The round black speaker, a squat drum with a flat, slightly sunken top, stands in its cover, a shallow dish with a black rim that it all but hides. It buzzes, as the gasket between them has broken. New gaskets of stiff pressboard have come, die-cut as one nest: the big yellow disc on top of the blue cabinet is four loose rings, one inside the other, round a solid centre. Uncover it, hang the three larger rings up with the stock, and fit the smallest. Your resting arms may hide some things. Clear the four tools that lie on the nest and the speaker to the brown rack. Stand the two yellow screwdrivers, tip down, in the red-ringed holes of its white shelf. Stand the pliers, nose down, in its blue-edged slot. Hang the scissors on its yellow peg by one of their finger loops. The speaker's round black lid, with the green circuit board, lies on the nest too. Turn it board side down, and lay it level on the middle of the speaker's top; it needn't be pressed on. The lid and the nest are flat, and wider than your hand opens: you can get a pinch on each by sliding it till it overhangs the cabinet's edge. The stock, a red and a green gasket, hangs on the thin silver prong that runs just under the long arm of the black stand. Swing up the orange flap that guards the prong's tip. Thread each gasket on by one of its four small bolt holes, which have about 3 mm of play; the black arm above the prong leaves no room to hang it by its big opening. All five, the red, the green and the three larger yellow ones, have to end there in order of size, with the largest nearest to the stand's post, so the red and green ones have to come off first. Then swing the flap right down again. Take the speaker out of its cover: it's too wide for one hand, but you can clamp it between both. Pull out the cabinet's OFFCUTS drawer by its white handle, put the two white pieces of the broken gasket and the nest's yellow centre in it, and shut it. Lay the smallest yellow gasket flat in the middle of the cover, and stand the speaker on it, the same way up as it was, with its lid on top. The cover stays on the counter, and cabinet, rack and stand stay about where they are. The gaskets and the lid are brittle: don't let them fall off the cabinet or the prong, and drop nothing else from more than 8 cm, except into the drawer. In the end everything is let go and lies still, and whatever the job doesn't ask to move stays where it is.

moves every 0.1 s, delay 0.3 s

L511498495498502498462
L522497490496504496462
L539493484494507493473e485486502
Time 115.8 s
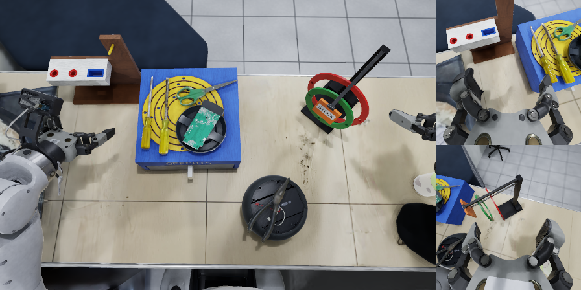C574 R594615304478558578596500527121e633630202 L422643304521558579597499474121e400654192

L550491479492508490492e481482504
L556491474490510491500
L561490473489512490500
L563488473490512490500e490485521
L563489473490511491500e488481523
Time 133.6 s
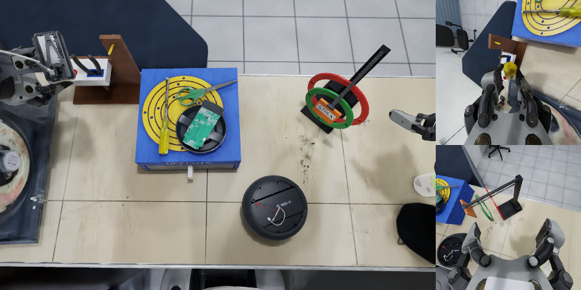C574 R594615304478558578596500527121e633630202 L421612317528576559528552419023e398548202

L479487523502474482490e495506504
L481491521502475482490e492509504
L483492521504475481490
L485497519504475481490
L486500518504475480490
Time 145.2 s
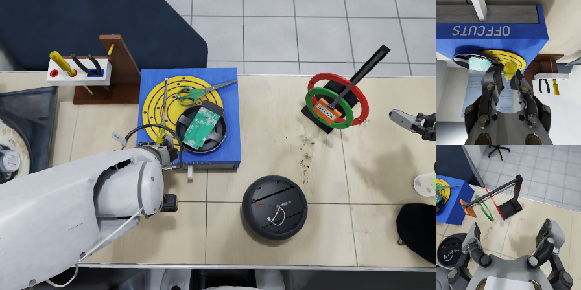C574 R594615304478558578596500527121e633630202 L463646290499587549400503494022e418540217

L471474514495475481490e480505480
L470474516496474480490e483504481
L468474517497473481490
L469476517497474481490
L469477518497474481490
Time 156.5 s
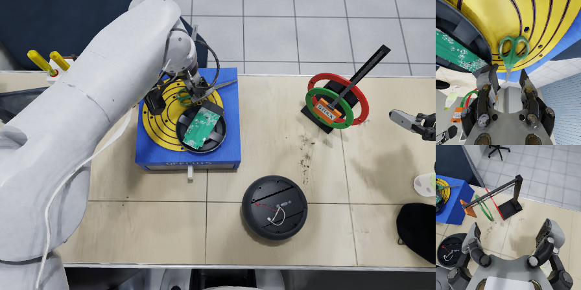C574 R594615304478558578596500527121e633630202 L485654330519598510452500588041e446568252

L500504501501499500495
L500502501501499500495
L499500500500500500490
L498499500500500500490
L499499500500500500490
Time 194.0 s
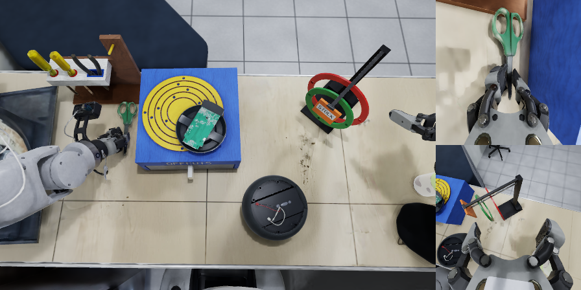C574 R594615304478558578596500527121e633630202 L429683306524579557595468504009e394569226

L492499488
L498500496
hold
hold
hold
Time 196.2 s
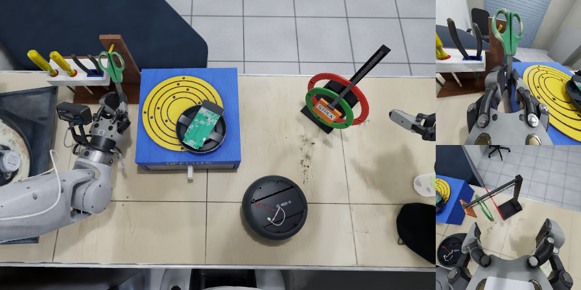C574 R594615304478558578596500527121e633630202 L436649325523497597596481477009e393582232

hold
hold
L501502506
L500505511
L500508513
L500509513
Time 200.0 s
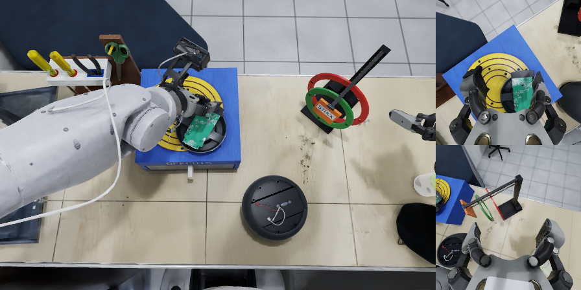C574 R594615304478558578596500527121e633630202 L490646324538575554583498444095e428551237

L507501500
L501502499
hold
hold
hold
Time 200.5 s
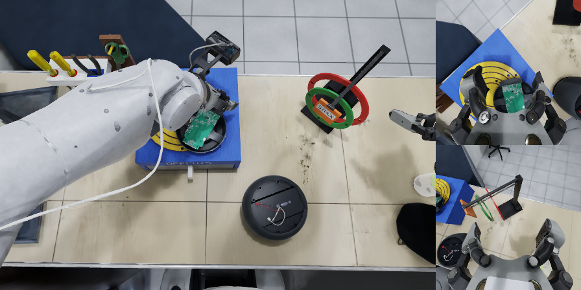C574 R594615304478558578596500527121e633630202 L499646324535582545578501438095e438551240

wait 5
L499511498
L497522497499499500500
L496527495
L497524496
L496517494
L494511490
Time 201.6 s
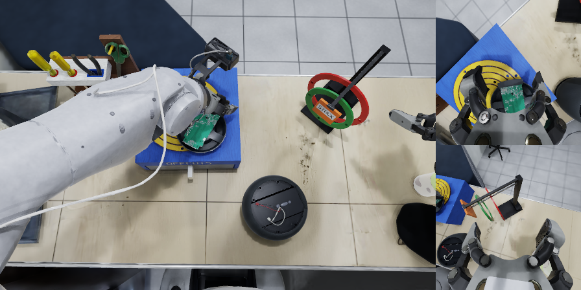C574 R594615304478558578596500527121e633630202 L498651323535582545579500438095e438553242

L495504485
L496500481
L499499476
L500499473
L501499474
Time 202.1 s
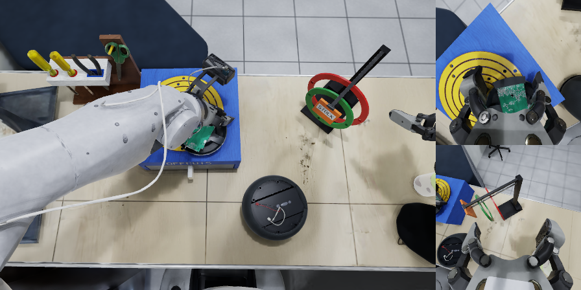C574 R594615304478558578596500527121e633630202 L497658318535582545579500438095e437554242

L501499476
L501499486
L501499495e503496496
Le504497498
hold
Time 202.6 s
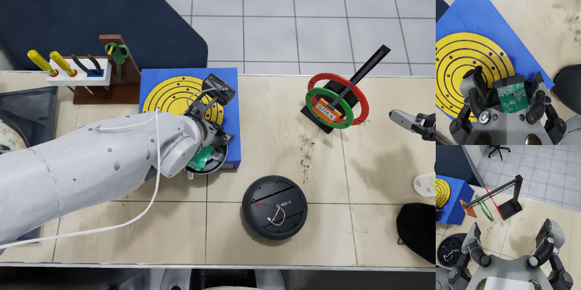C574 R594615304478558578596500527121e633630202 L497658307535582545579500438095e435550238

hold
hold
hold
R492507497500496500460 L502489504
R484513493501492500460 L505478507
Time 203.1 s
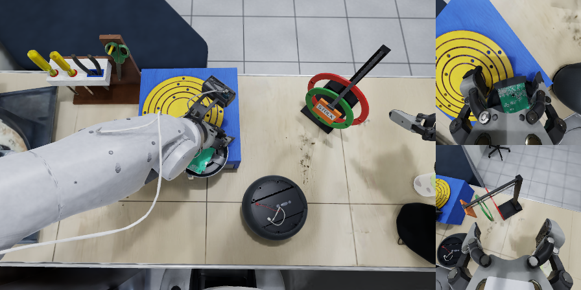C574 R594615304478558578596500527121e633631202 L497658306535582545579500438095e436549237

R473522488501488501460e498511482 L509466511502500498460
R467527486501486501460e498511478 L510460511501500496460
R467532483501485499462 L507467505501500488460
R466531482501485499477 L504475499502500482478
R466532485500484500492e496510485 L500483489500500476490
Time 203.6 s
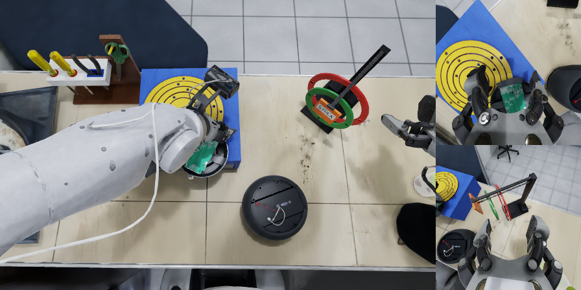C574 R586620301468556576592500539071e632635198 L499649308536582544578499438074e434547235

R466532488499483500500e500502488 L500482486501500470500
R470535497496484500500 L498484484500500468500
R472533508496485501500 L499486483499500468500e459526497
R476521516497491500500 L499486484499500468500e465530500
R478509520498496500500 L498489484498500468500
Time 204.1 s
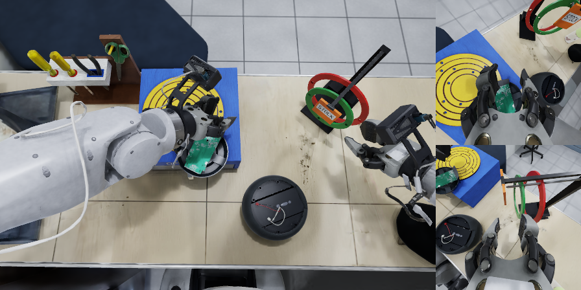C574 R569635295448556565577498564041e630640192 L502636305566559546571470436043e417551231

R479500520 L499491484497499467500
R479498519 L500493483496499468500
R480498506 L501493481495499468500
R482498494 L501494482495499468500
R484498487 L502496480495499468500
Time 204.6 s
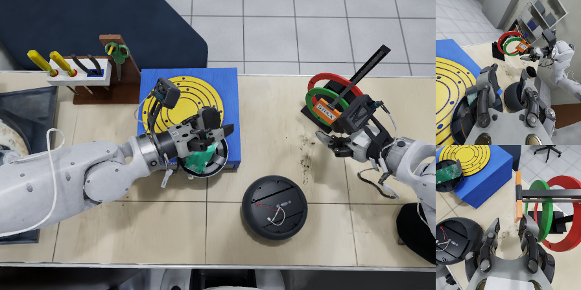C574 R558643302441558556569501572041e629639202 L503627297588511545541435436043e400568232

R483498484 L502497480494498468500
R484494484 L502498477494496468500
R485490485 L504498474494496469500
R488484489 L502498466495493469500
R490480491 L501496460495490470500e516580497
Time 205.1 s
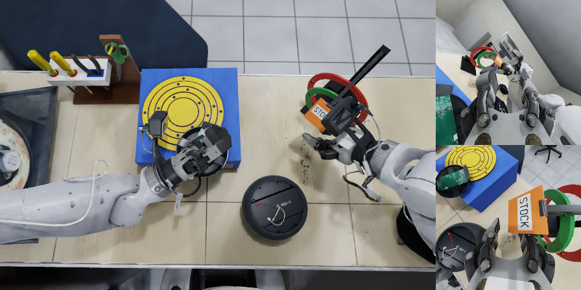C574 R550642299441558556569501572041e627641206 L503622287579463549499419441043e398592239

R494479495 L493505458493487479500e504577478
R496480498 L482513462491485487500
R498481501e505487508 L473532476486487498500
R500483502e506485506 L468547489480489506500e474521456
R503491503 L467556500477491509500e472506460
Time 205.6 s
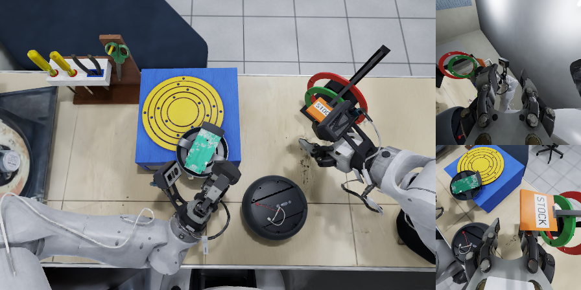C574 R546635294441558555569501572041e627639208 L502620269546437563472423442043e402624238

R502497502 L469560505476493509500
L473554507479495508500
Re505492498 L477548507481496507500
Re506491497 L483535505486497505500e487497479
R502501500 L488525503490498504500e489500478
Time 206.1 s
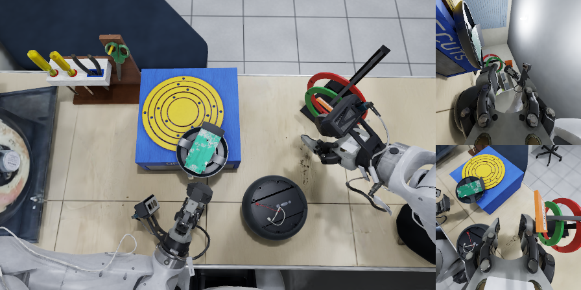C574 R545630295440557556569501573041e628636210 L487645266538468587488405470043e393634220

L492513502495498502500
L496503501
hold
hold
hold
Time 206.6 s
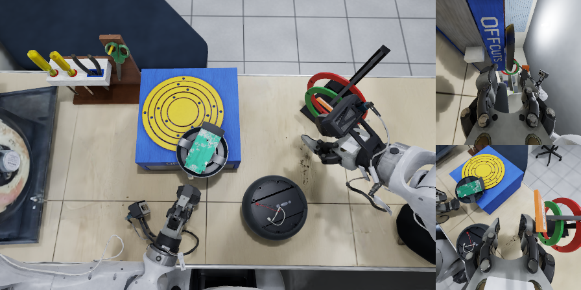C574 R546630295440558556569501573041e630633209 L481659268536488593495401489043e388632213

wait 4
R507502491 L503499507
R513505482 L506499514
R524509474 L509497519499500500500
R530511471500501499500 L509496520e503504502
R543510477501501499500 L509495518e503505500
R552505483501501502500 L506498517
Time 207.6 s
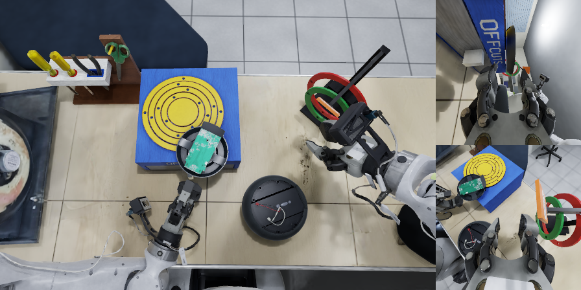C574 R549630290439556556568501573041e632632202 L482659272536489593496401490043e389632214

R556499491502503506500 L504499510500500500460
R554496492503502506500 L502499504500500501460
R543497494502502504500e493507477 L501500500500500500471
R532498497502502503500e500495480 L501500500500500500485
R517502498 L501500500500500500484e499503495
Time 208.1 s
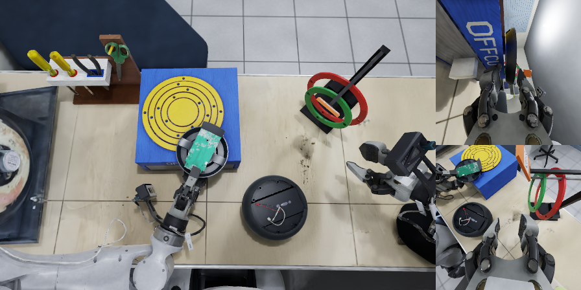C574 R571632281438554557568499574041e629642183 L485658279536489593496401490023e390633216

R507502499 L501500500500500500484e499503495
hold
hold
L499489498503500499490
L498478495506500497490
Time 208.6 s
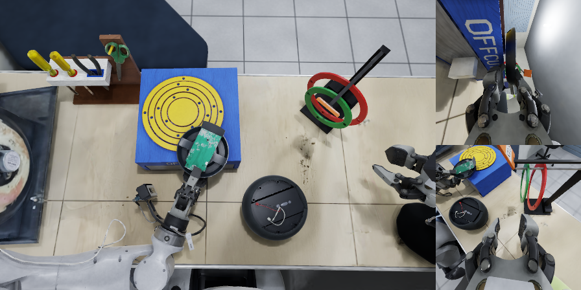C574 R581631280437550560569500573041e627643177 L486658279536490593496401490017e390634215

L497475495507500497490
Re506489494 L497477495507500497490
Re506489494 L498487497504500498490
R500502500 L500496499e499502495
Le500503496
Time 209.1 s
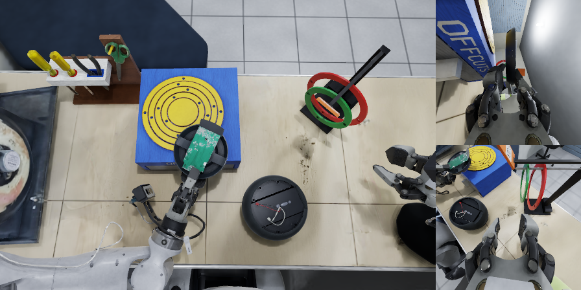C574 R582631280437550560569500573041e627643176 L485651277536482592494402483017e389633214

hold
hold
hold
L507496505504501507490
L514493509509501514490
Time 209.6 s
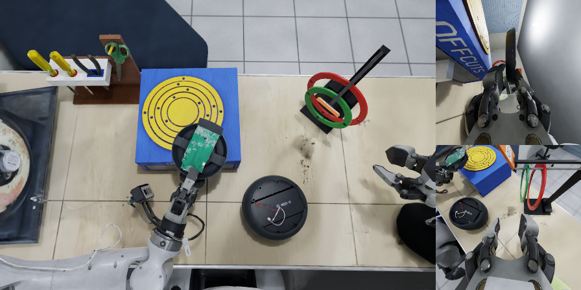C574 R582631280437550560569500573041e629640175 L485648276535479591493402480017e389633213

L521490512515502522490
L526490511518503529490
L528490510523503534490
L531490508526504537490
L531492507528503537490
L529491506529503535490
